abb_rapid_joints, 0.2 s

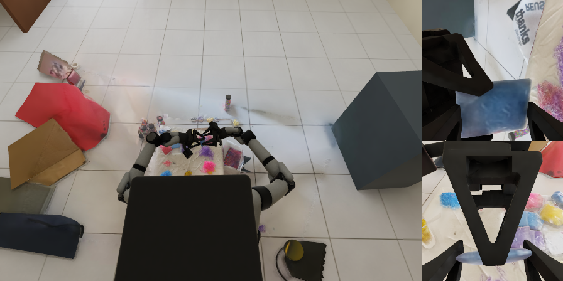R joints -39 40 -39 -95 35 5 -68, 480 9 387, -13 93 -35, 99 15 0, 51. L joints -26 36 -20 -98 -35 -59 -42, 478 21 377, 14 -87 -47, -8 47 -88, 53. Camera -154 -15 1420, 52 -1 -85, -1 -100 1
T_ROB_R: MoveAbsJ [-38.7,40.4,-38.6,-94.6,35.4,5.4,-67.6], vmax, fine, tool0;
T_ROB_R: g_MoveTo 51.0;
T_ROB_L: MoveAbsJ [-25.7,35.8,-20.2,-98.0,-34.7,-59.3,-41.6], vmax, fine, tool0;
T_ROB_L: g_MoveTo 53.3;

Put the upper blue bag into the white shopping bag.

T_ROB_R: g_MoveTo 42.1;
T_ROB_L: g_MoveTo 73.4;
